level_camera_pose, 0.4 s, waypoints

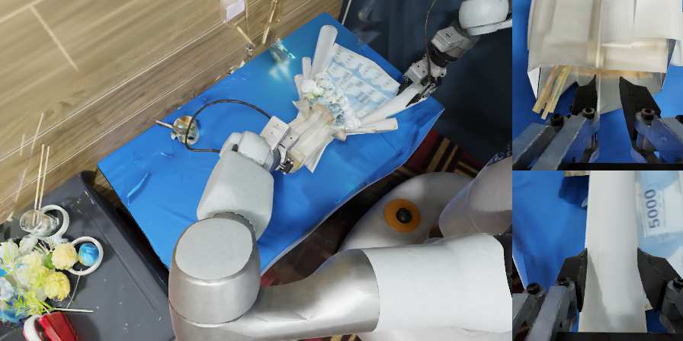R 420 890 596, -30 94 -18, -52 -1 85, 39. L 76 885 407, 33 87 37, 76 0 -66, 18. Camera 930, -1 92 39, 100 1 0
R605723399470594482448499585039 L519721352533587537576500434018

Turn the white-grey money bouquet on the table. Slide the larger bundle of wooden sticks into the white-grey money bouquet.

R605723399470594483448499585032 L518720351533587538576499435019
